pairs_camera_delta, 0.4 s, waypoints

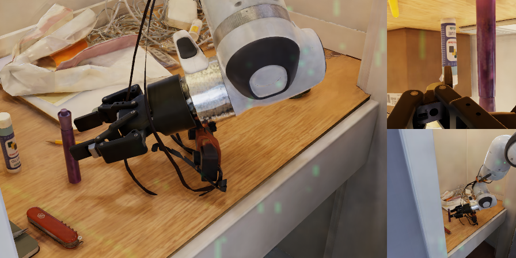R -160 12 750, -94 32 11, 9 56 -82, 65. Camera 504, 0 -83 -56

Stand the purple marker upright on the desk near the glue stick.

position x=+54 y=-35 z=-20 rotation rx=+0.0 ry=-0.6 rz=+0.1 grip=+23
